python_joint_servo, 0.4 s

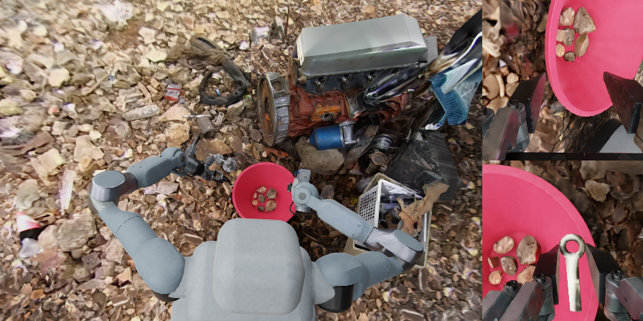R joints -34 37 -32 114 109 -21 69, 411 -215 213, 38 -5 -92, -13 -99 1, 24. L joints -5 -43 83 -72 -115 42 25, 425 110 191, -10 -71 -69, -14 -68 72, 52. Camera 1 34 1577, 36 0 -93, 4 -100 1
right.servo_j([-0.597, 0.638, -0.567, 1.995, 1.898, -0.369, 1.210])
right.gripper.move(0.024)
left.servo_j([-0.091, -0.757, 1.448, -1.257, -2.000, 0.728, 0.433])
left.gripper.move(0.052)

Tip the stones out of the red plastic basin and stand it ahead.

right.servo_j([-0.583, 0.458, -0.538, 2.096, 1.945, -0.366, 1.139])
right.gripper.move(0.000)
left.gripper.move(0.051)
